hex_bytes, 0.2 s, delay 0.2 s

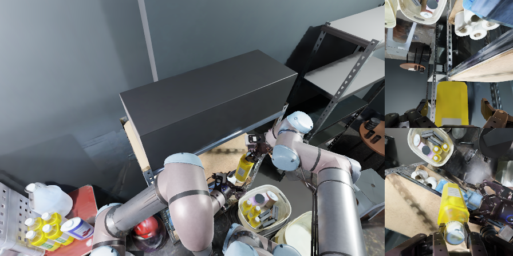R 244 741 487, -32 93 20, -52 0 -85, 33. L 214 907 463, 65 30 70, -73 0 68, 87. Camera 989, -1 75 66, 100 2 0

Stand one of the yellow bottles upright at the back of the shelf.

7FA802801800800800FF97E27FA8497E78177FC20C
